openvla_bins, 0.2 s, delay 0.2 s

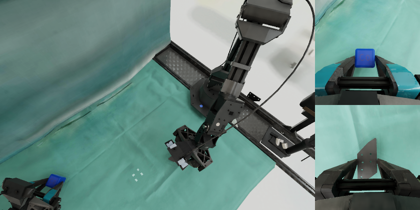R 94 188 635, -31 59 74, -54 -75 37, 46. L -358 267 594, 20 -29 94, 96 26 -12, 41. Camera 689, 0 -47 -89

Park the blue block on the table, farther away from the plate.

131 137 138 128 126 125 159 128 129 131 129 128 128 129
